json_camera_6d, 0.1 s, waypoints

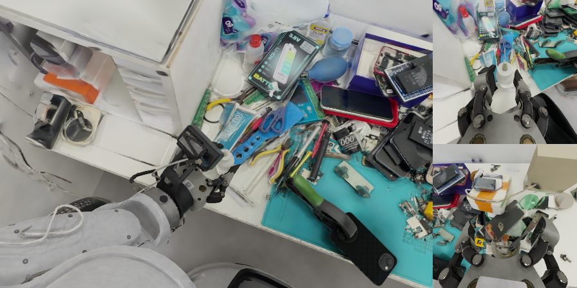R 564 55 575, 23 -51 83, 95 29 -8, 121. L 17 31 650, 65 -46 60, 70 67 -25, 35. Camera 725, -1 -33 -95
{"right": {"position": [0.564, 0.055, 0.575], "rotation": [0.194, -0.809, -0.555, 0.954, 0.287, -0.085], "gripper": 0.121}, "left": {"position": [0.017, 0.031, 0.650], "rotation": [0.287, -0.585, -0.759, 0.702, 0.667, -0.249], "gripper": 0.035}}

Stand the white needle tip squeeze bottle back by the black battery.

{"right": {"position": [0.564, 0.055, 0.575], "rotation": [0.194, -0.809, -0.555, 0.954, 0.287, -0.085], "gripper": 0.121}, "left": {"position": [-0.036, 0.024, 0.652], "rotation": [0.243, -0.624, -0.743, 0.798, 0.565, -0.213], "gripper": 0.000}}
